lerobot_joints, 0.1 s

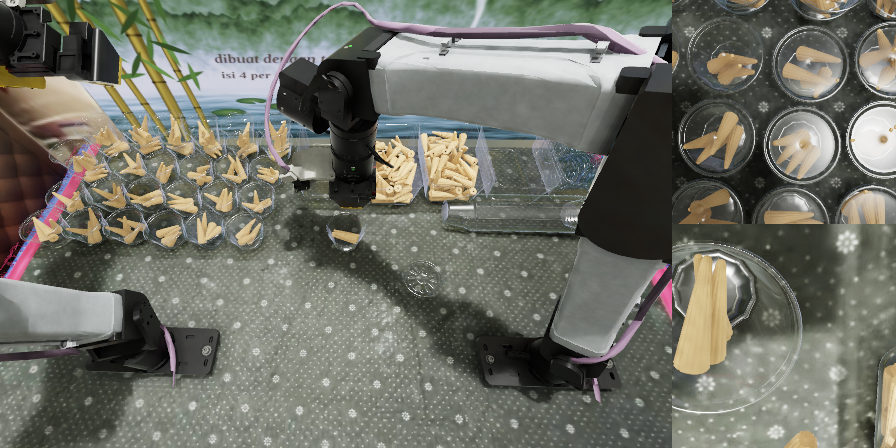R joints 55 112 96 -71 6 -34, 236 -5 126, 13 -1 -99, 99 -2 13, 9. L joints 14 77 98 -83 7 11, 275 357 314, 47 -1 -88, 2 -100 2, 94. Camera -81 4 552, 52 3 -85, 3 -100 -2
{"right_j1.pos": 55.0, "right_j2.pos": 111.7, "right_j3.pos": 96.2, "right_j4.pos": -70.8, "right_j5.pos": 6.2, "right_j6.pos": -34.2, "right_grip.pos": 10, "left_j1.pos": 13.6, "left_j2.pos": 77.3, "left_j3.pos": 97.8, "left_j4.pos": -83.4, "left_j5.pos": 6.6, "left_j6.pos": 10.7, "left_grip.pos": 100}

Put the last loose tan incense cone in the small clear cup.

{"right_j1.pos": 56.3, "right_j2.pos": 114.5, "right_j3.pos": 94.9, "right_j4.pos": -70.1, "right_j5.pos": 3.1, "right_j6.pos": -29.2, "right_grip.pos": 8, "left_j1.pos": 13.6, "left_j2.pos": 77.3, "left_j3.pos": 97.8, "left_j4.pos": -83.4, "left_j5.pos": 6.6, "left_j6.pos": 10.7, "left_grip.pos": 100}
